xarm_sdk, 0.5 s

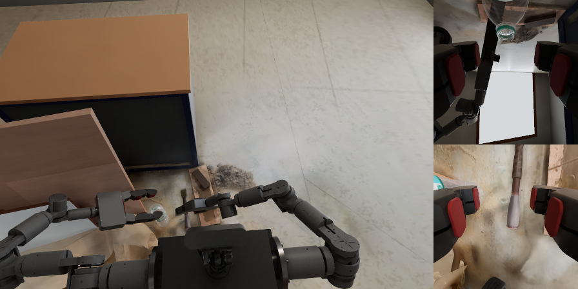R 394 156 96, 15 46 -87, 14 -88 -45, 106. L 382 299 301, 24 -83 -51, 97 25 5, 106. Camera -98 4 1619, 53 -3 -85, -7 -100 -1
right.set_servo_cartesian([394.2, 156.4, 96.3, -153.0, -11.4, 3.6])
right.set_gripper_position(848)
left.set_servo_cartesian([381.9, 298.9, 301.3, 174.5, 59.4, 100.0])
left.set_gripper_position(850)

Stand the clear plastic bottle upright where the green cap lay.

right.set_servo_cartesian([451.3, 100.5, 91.5, -163.8, -24.8, 14.2])
right.set_gripper_position(844)
left.set_servo_cartesian([381.9, 299.0, 301.3, 174.6, 59.4, 100.1])
